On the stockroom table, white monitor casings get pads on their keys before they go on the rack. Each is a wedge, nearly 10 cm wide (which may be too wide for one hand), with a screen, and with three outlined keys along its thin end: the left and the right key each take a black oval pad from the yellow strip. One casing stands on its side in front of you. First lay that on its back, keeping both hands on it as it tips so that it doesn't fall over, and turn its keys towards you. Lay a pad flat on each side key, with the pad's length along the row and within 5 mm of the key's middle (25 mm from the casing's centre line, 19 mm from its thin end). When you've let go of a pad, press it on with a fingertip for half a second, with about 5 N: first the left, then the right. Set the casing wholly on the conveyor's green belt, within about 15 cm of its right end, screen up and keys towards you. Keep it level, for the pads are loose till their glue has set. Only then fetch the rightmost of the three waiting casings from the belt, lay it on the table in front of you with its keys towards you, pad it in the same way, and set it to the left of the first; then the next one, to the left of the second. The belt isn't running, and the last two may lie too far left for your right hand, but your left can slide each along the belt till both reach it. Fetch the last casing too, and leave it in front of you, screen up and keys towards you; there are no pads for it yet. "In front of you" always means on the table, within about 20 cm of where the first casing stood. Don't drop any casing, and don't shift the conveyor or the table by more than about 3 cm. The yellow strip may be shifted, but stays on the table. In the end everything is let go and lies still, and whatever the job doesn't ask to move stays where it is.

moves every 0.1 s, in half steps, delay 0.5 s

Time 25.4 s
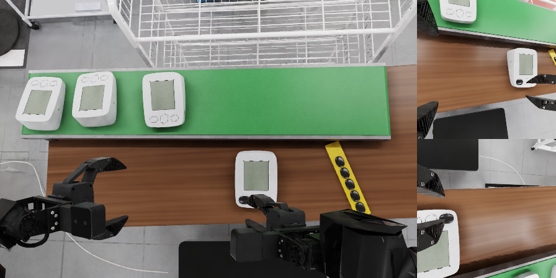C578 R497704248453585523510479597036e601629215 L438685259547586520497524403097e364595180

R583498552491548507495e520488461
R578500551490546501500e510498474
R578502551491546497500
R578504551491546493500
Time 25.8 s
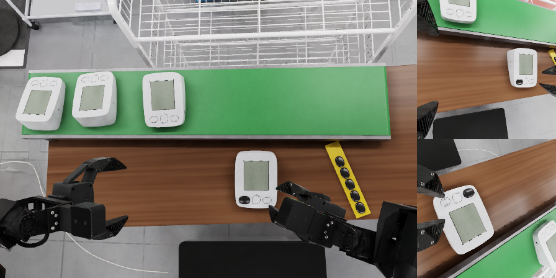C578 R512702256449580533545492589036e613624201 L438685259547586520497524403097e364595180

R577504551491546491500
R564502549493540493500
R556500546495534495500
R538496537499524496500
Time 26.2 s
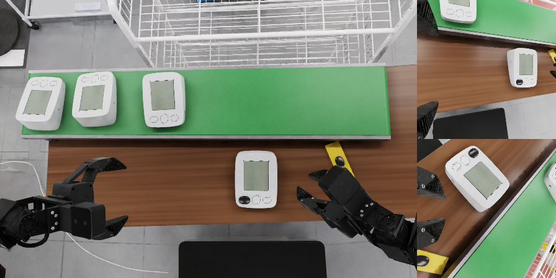C578 R529704265460582541573502568031e617622194 L438685259547586520497524403097e364595180

R522492527502514498500
R505490517502508500500
R498488516
R494488515
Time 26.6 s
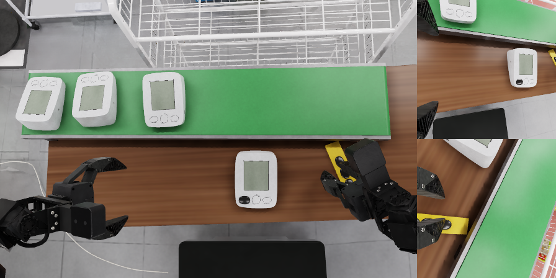C578 R545707272478588543590502543031e617623194 L438685259547586520497524403097e364595180

R498488514
R496488513
R497492509
R497496507
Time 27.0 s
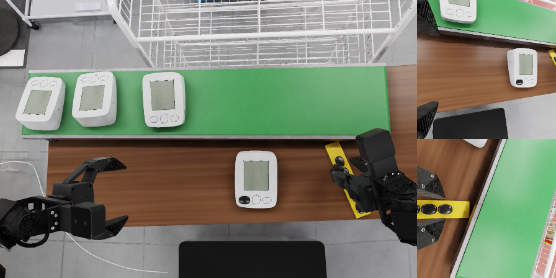C578 R549708274484589543594500534031e616623195 L438685259547586520497524403097e364595180

R499498504
hold
hold
hold
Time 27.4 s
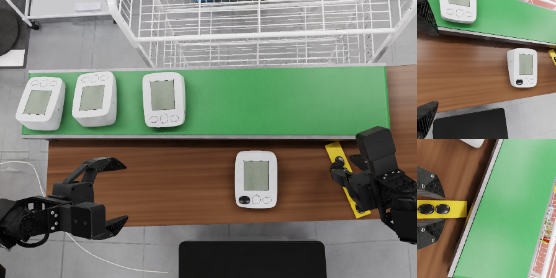C578 R549707275484588544594500534031e616624195 L438685259547586520497524403097e364595180

R502518502
R503536504
R499538494
R499526492
R499516494
R499514494
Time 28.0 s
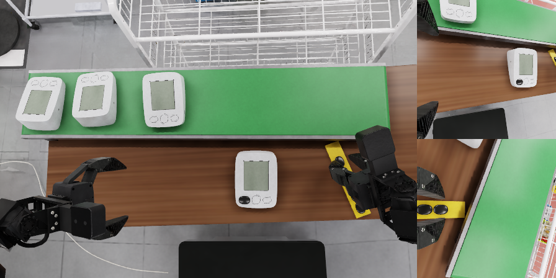C578 R549706277484588545594500533031e616624195 L438685259547586520497524403097e364595180

R497510494498500500480
R499506494498500500480
R499506494498500500485
R499506494498500500495
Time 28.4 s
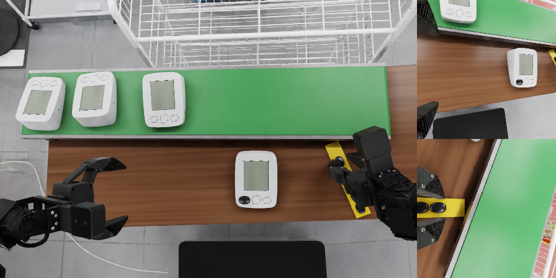C578 R549711277484588545594500533031e615626195 L438685259547586520497524403097e364595180

R495484491500496498500
R490462489499492496500
R469456482502472488500
R450460477505456479500
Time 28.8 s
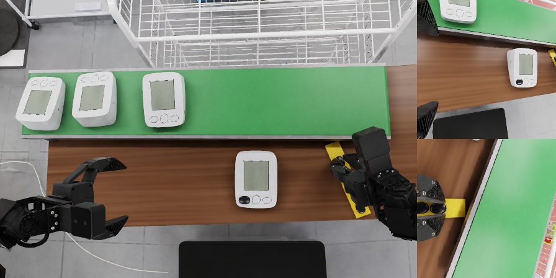C578 R549712277484588545594500533014e614626195 L438685259547586520497524403097e364595180

R430466468505450479500
R428468468507448479500
R430472468507448483500
R428476466506446487500
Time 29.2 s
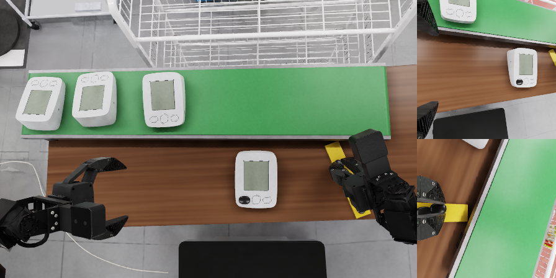C578 R547709274484589543592498539014e614626197 L438685259547586520497524403097e364595180

R430482464507446493500
R428486462506446499500
R429492458505444503500
R429496458505444507500
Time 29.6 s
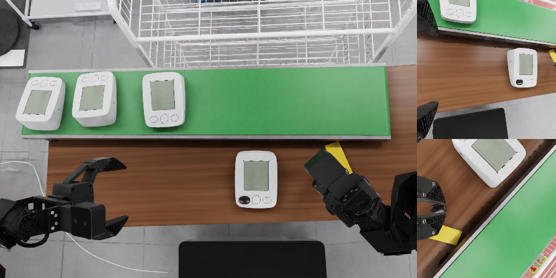C578 R535703267483590540571483568013e610627205 L438685259547586520497524403097e364595180

R439504459505450509500
R445508460503454508500
R468518475503470504500
R485524494502484502500
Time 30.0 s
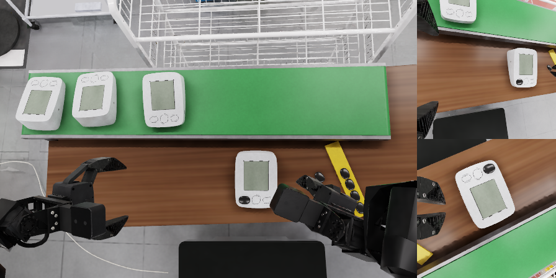C578 R520700260471589535539477589013e607626211 L438685259547586520497524403097e364595180

R498526500500494500500
R501520504
R500510502
R500504498
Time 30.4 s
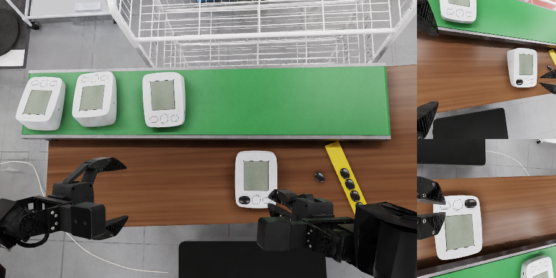C578 R507701253455586525508476597013e608620214 L438685259547586520497524403097e364595180

hold
hold
R509464503498506500500
R515428506496514503500
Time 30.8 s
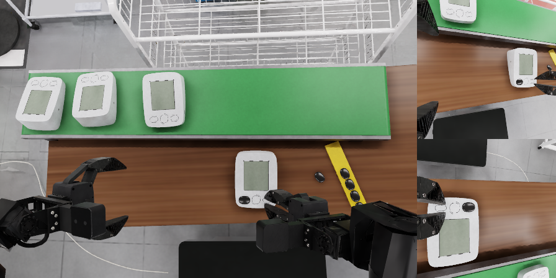C578 R506705253454585524503475597013e608620214 L438685259547586520497524403097e364595180

R532436525497530505500
R547466531493542505500
R561490529489550506500
R566498535491554505500
R568512532489554506500
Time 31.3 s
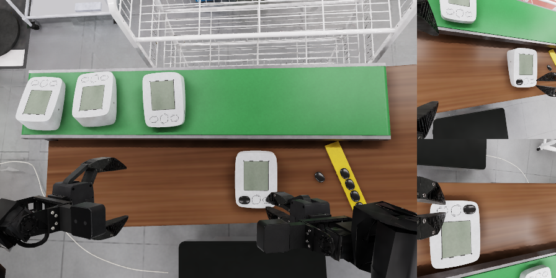C578 R507701252454586523507478597013e609620213 L438685259547586520497524403097e364595180

R563522531489552508500
R565536531489550506510e508518462
R562546525488548504510e505522467
R551544519489544506516
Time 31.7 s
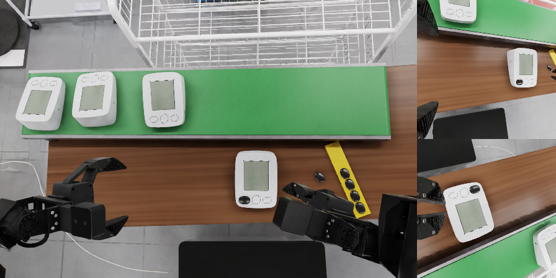C578 R516695257459586531537484592013e612619208 L438685259547586520497524403097e364595180

R545540515491538505511
R537528515494526501507
R526518508496516501500
R509506507498508500500
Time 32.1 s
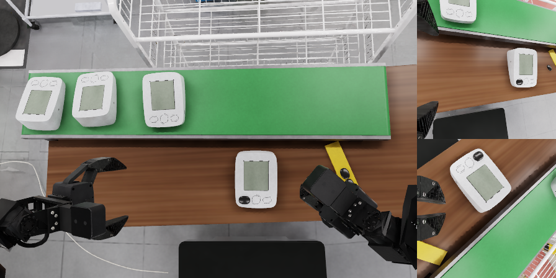C578 R529699264468587538569493572017e615621201 L438685259547586520497524403097e364595180

R506502501
hold
hold
hold
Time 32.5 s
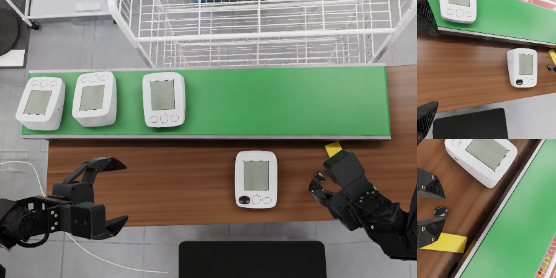C578 R536706266474588540584500555029e615623198 L438685259547586520497524403097e364595180

hold
hold
hold
hold
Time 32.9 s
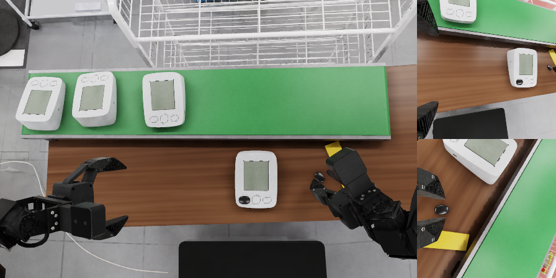C578 R537707267475588540585500553030e615624197 L438685259547586520497524403097e364595180

R501518504500498500500
R501536506500494502500
R498536498
R499526494
R495518497
R495516497
R495510497500498500482
R495504497500498500482
R495502495498500500486
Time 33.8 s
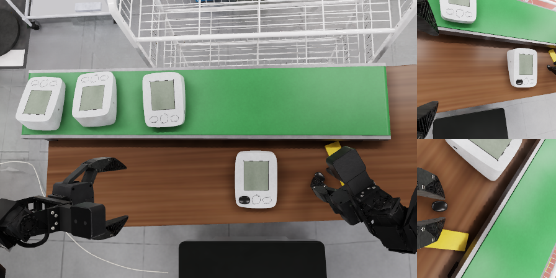C578 R538712268474588540584500555030e615625197 L438685259547586520497524403097e364595180

R497504496498500500494
R495480495500494500500
R489454492502490500500
R466434487508472497500
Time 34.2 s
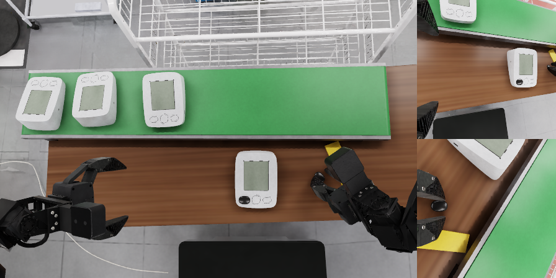C578 R538714268474588540583500555022e614626197 L438685259547586520497524403097e364595180

R446430480513454494500
R435434471515446494500
R435442469515446494500
R430460468513446494500
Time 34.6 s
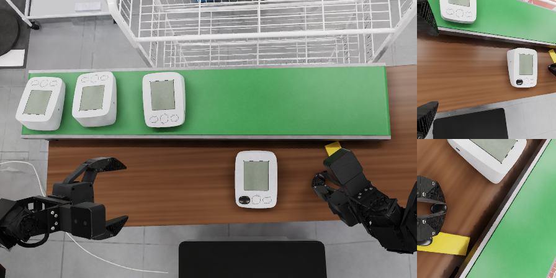C578 R537712267473588538582500557015e614625198 L438685259547586520497524403097e364595180

R428476466513444494500
R430496462513444494500
R432508462513446494500
R443532468509456495500
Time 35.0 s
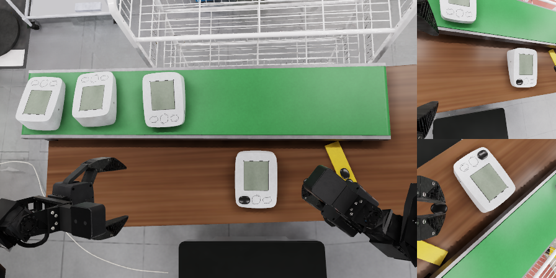C578 R527699262465587536559491580015e615621202 L438685259547586520497524403097e364595180

R456552478505466495500
R480550489502482498500
R496534499e493516497
R500516502e497512494
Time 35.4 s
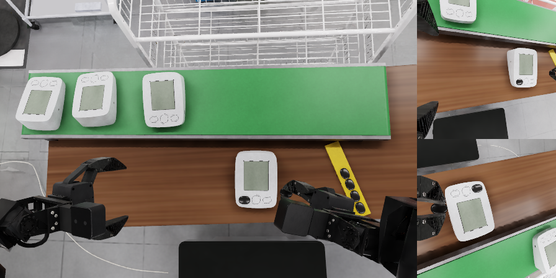C578 R513696256457585529523479595015e612620208 L438685259547586520497524403097e364595180

R497506494
R496498499
R496498499
R496498499
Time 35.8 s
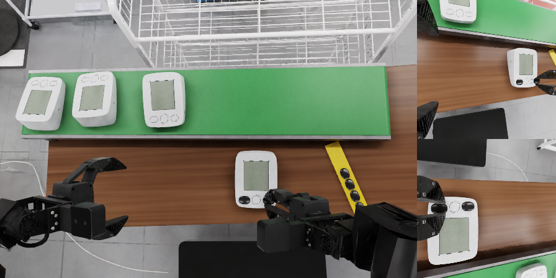C578 R506704253453585524503474597015e608622212 L438685259547586520497524403097e364595180

R496498499
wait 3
R496504499
R494510499498502498500
R498512500
R500510502
R503506504
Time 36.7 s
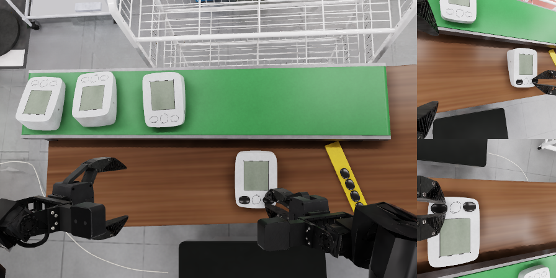C578 R506706253453585524503475597015e608623212 L438685259547586520497524403097e364595180

R500504500
hold
hold
hold
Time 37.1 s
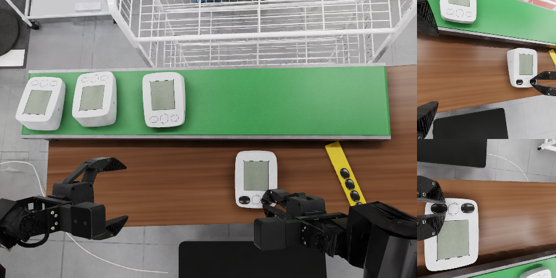C578 R505707253454586523503476597015e607624212 L438685259547586520497524403097e364595180

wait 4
R502500500500500500521
R500500500500500500521
R500490498500500500516
R499480496500500500507
R501488482
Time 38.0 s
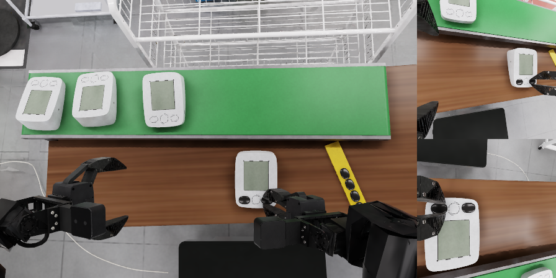C578 R505708253454586523504476597015e607624212 L438685259547586520497524403097e364595180

R505504467
R506518473
R502518490
R505514503
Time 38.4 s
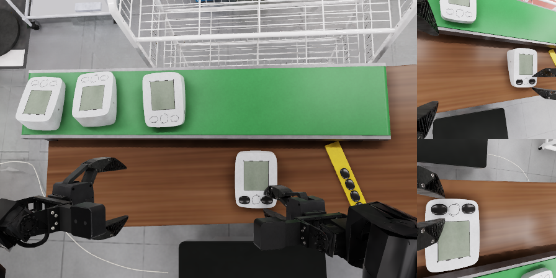C578 R505707252454586523503476597034e607625212 L438685259547586520497524403097e364595180

R504512501
R502508500
R504506497
R504506497
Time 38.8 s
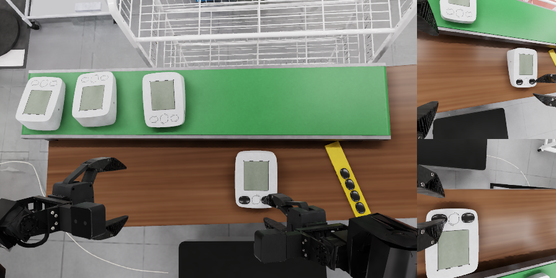C578 R505708248454586523503476597035e608625210 L438685259547586520497524403097e364595180

R504506497
R504504499
R504504499
R504504499
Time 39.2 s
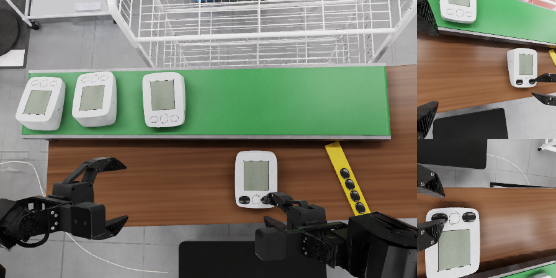C578 R505709249453585523503475597036e608625210 L438685259547586520497524403097e364595180

R504504499
R504504499
R504504499
R504504499
R504504499
R504504499
R503482493
R502460488
R495458495497514509510
R494472503492530515510
R498494500485540519522
R494500503481546523518
R497504505481548523527
R499506504481548521520
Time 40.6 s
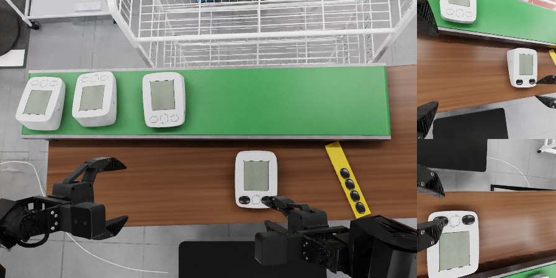C578 R505705247453585523506477597037e608625209 L438685259547586520497524403097e364595180

R496508503482548517527
R494508503482548515519e482546450
R492508501483548511520e471552456
R494510501483548507513
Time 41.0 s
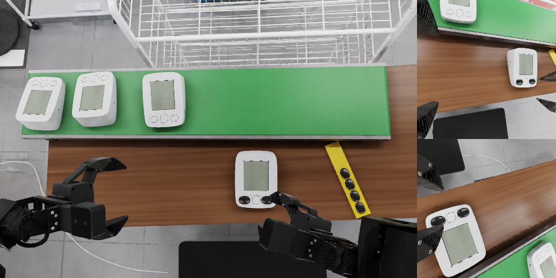C578 R503702247449581529537490593059e609630202 L438685259547586520497524403097e364595180

R492512499482546501507
R494514503481546497500
R488514502483544493500
R490516501482544487500
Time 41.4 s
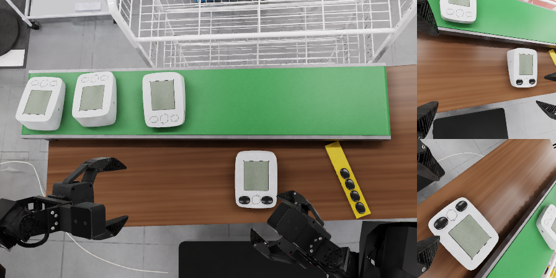C578 R503704249451579537567506574087e606638193 L438685259547586520497524403097e364595180

R488514498480544487500
R488516498480544485500
R488516500484540486500
R486514498486534490500
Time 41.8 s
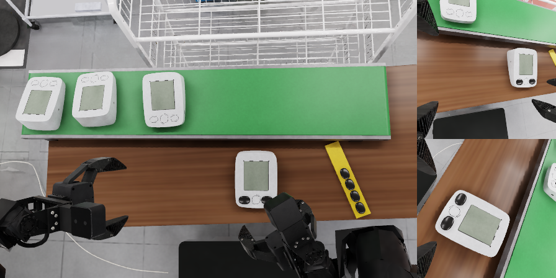C578 R502706249467585542588512545097e596649189 L438685259547586520497524403097e364595180

R503508508492520489500
R517504516498514486500e513420625
R512500514501506492500e503456562
R503496510
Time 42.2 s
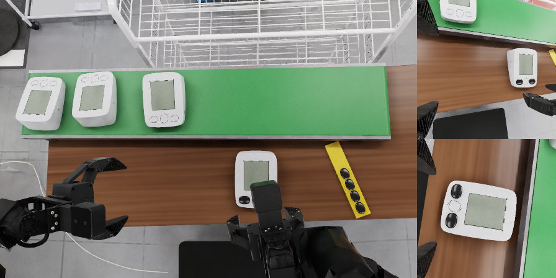C578 R501710249490593536599506512097e582656192 L438685259547586520497524403097e364595180

hold
hold
hold
R501512510
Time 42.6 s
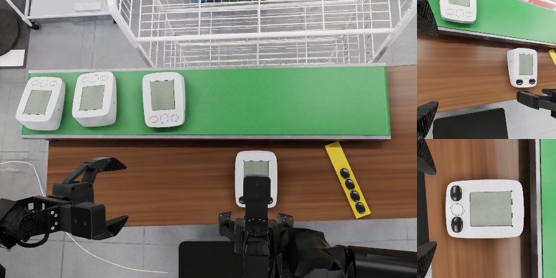C578 R500712248501595530600501496097e584645214 L438685259547586520497524403097e364595180

R502524516
R503526520502498500500
R501520520e497486519
R500510524e496482525
R501502530
R498498529
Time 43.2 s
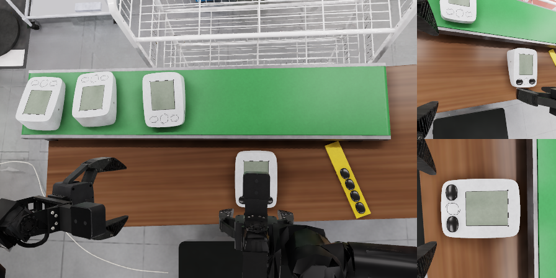C578 R500713250501595531600500496097e584643216 L438685259547586520497524403097e364595180

R498498527
R499494531
R499490533e496476527
R499490533e496472529
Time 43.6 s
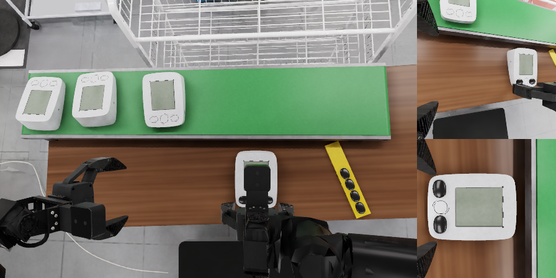C578 R501717254501595531600500497097e583641219 L438685259547586520497524403097e364595180

R499488535
R499490531
R499492531
R498492527
